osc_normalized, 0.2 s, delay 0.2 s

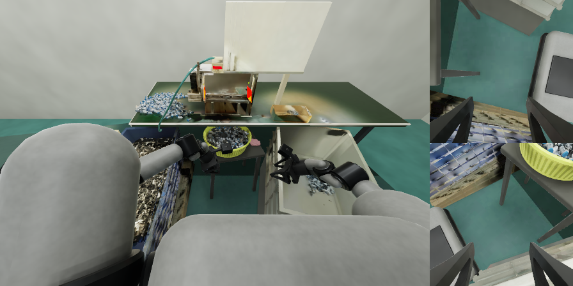R 419 -197 56, 37 59 -72, 84 -54 -1, 56. L 444 56 36, 8 -41 -91, -98 -21 1, 54. Base. Camera 64 58 588, 69 1 -72, 1 -100 0

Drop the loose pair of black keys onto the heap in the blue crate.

[0.000, 0.000, 0.000, 0.000, 0.000, 0.000, -0.23, 0.000, 0.000, 0.000, 0.000, 0.000, 0.000, -0.19, 0.062, -0.003, 0.000]
